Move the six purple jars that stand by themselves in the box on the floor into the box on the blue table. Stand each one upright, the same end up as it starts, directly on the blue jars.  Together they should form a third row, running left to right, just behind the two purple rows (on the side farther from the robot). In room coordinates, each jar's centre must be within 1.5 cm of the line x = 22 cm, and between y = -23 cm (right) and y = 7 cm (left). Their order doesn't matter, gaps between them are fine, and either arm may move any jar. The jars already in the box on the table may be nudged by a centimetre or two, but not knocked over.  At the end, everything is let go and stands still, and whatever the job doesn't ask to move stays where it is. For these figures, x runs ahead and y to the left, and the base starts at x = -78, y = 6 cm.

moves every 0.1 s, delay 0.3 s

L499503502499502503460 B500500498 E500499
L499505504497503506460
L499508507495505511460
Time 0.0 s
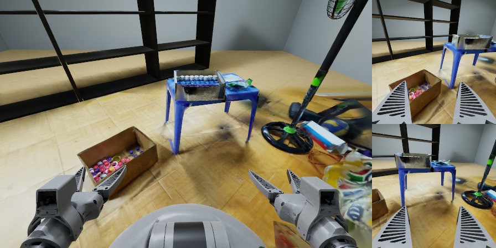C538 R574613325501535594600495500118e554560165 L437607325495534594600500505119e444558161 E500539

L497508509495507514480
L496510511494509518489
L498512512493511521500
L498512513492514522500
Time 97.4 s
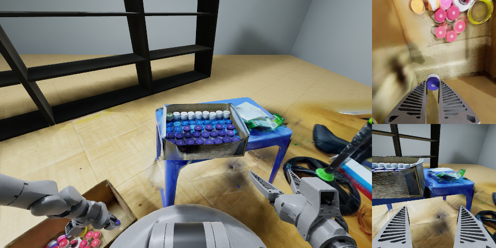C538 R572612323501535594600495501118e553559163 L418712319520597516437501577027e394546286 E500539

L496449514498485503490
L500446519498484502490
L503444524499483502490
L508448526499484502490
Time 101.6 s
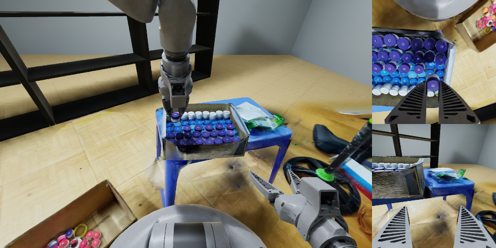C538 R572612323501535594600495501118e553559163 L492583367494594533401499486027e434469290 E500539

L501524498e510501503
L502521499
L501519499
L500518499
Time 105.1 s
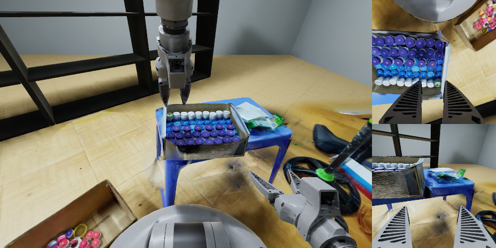C538 R572612323501535594600495501118e553559163 L492568365495594533401500486053e437461281 E500539

hold
hold
hold
hold
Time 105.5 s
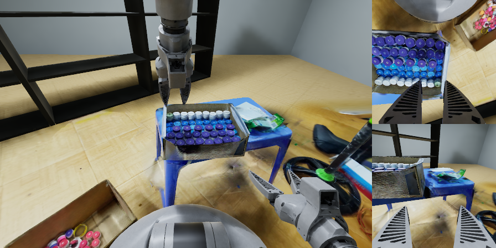C538 R572612323501535594600495501118e553559163 L492568365495594533401500486053e437461281 E500539

hold
hold
hold
hold
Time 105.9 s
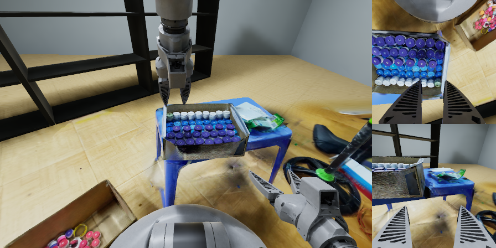C538 R572612323501535594600495501118e553559163 L492568365495594533401500486053e437461281 E500539

hold
hold
hold
hold
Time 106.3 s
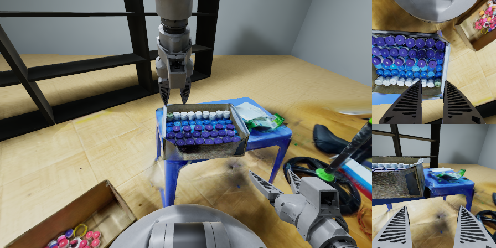C538 R572612323501535594600495501118e553559163 L492568365495594533401500486053e437461281 E500539

done
